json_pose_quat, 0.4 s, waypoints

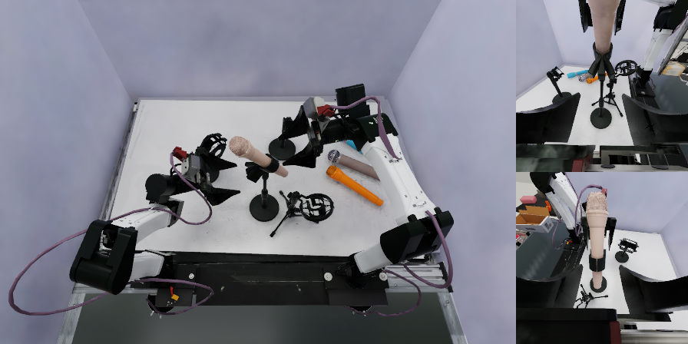R 261 -63 367, -13 98 -16, 99 14 3, 73. L 233 79 263, 16 -97 20, -99 -16 3, 84. Camera -156 9 966, 50 0 -87, 0 -100 0
{"right": {"position": [0.261, -0.063, 0.367], "rotation": [0.482, -0.492, -0.581, -0.433], "gripper": 0.073}, "left": {"position": [0.233, 0.079, 0.263], "rotation": [0.510, 0.487, -0.400, 0.585], "gripper": 0.084}}

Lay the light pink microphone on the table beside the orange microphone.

{"right": {"position": [0.238, 0.011, 0.359], "rotation": [0.492, -0.487, -0.578, -0.433], "gripper": 0.074}, "left": {"position": [0.244, 0.019, 0.276], "rotation": [0.509, 0.478, -0.414, 0.584]}}
